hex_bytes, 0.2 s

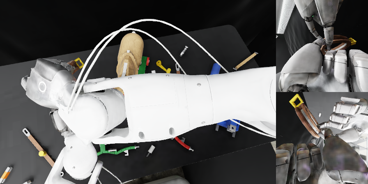R -228 431 177, -32 80 50, 75 54 -38, 44, tips -44 -74 196, -41 -128 197, -18 -80 94, 2 -81 88, 23 -81 82. L -230 444 178, -19 -68 71, -8 73 68, 8, tips -35 91 189, -36 107 191, -17 77 97, 3 78 91, 24 78 85. Camera 727, 0 94 34, 100 0 0

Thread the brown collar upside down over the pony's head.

7FD80081A8008008008B6800800800800800800800800800800800800800800800800800800800800800FFF800800800800800800800800800800800800800800800
